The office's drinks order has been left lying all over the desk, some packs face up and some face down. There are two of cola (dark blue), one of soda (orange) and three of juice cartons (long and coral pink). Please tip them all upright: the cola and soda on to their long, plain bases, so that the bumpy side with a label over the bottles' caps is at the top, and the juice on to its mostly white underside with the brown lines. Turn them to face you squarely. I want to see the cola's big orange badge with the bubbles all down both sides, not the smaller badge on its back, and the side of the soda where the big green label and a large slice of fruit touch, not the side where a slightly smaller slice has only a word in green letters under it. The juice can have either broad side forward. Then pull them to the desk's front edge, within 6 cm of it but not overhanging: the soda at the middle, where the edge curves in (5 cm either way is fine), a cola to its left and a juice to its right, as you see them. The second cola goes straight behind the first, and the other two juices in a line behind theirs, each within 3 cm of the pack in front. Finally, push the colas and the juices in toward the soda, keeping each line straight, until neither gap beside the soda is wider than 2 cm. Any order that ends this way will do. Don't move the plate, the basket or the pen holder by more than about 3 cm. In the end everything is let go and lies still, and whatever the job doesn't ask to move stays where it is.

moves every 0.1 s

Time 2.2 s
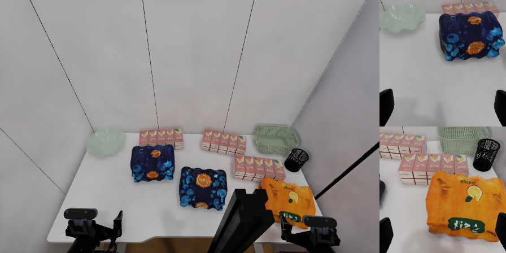C546 R593663304507551586600497493100 L436663307501555584600501498100

R498485510494494494460
R495470520488487488460
R490458543481477481475
R486454560477471477494
R481467576476468477500
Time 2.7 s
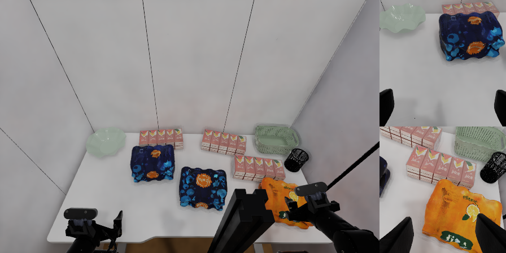C546 R590649319500568573596479520060 L436663307501555584600501498100

R478479583477468478500
R475498585479469479500
R471510584480469482500
R468525580481470484500
R467534576482471485500
